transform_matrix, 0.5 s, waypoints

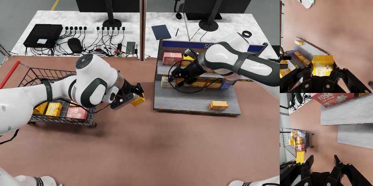R 494 -163 332, -1 58 -81, 2 -81 -58, 68. L 397 32 323, 11 -47 -88, -25 84 -48, 58. Camera -6 10 1011, 54 1 -84, 2 -100 0
right matrix: 1.000 0.015 -0.011 0.494 0.019 -0.813 0.583 -0.163 0.000 -0.583 -0.813 0.332; gripper: 0.068
left matrix: -0.963 -0.247 0.108 0.397 -0.269 0.841 -0.469 0.032 0.025 -0.480 -0.877 0.323; gripper: 0.058

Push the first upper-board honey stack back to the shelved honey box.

right matrix: 0.988 0.001 -0.155 0.479 0.118 -0.648 0.752 -0.083 -0.099 -0.762 -0.640 0.343
left matrix: -0.962 -0.239 0.131 0.401 -0.272 0.837 -0.475 0.025 0.003 -0.493 -0.870 0.324; gripper: 0.017
